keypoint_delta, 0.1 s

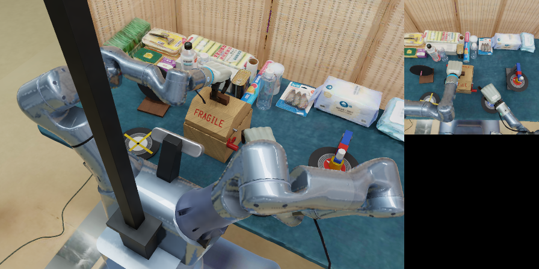R 135 840 653, -44 87 23, -13 -32 94, 60, tips -22 87 128, -36 134 142, -40 79 98, -55 78 85, -68 79 71. L 56 768 823, 14 99 -8, 53 -1 85, 20, tips -7 98 114, 12 114 145, 17 79 86, 33 80 75, 51 81 70. Camera 963, 0 76 65, 100 0 0

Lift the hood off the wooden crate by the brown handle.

R500500500499498504501501496t500500500i500500500 L501475500490500484510500517i500500500
